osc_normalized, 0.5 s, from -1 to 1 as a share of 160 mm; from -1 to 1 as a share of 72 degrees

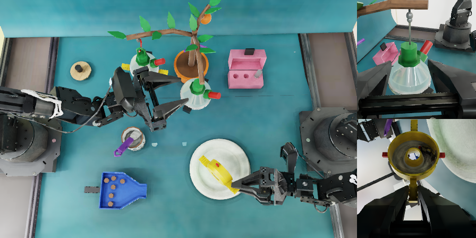R -133 -142 110, 10 94 -33, -34 -28 -90, 12. L 93 4 212, 31 -95 -7, -95 -31 1, 50. Camera -138 11 796, 26 0 -97, -1 -100 0

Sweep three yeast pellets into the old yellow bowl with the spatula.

[0.120, -0.047, 0.364, 0.278, 0.557, -0.107, 1.00, -0.001, 0.000, -0.004, 0.003, 0.000, 0.001, -0.54]
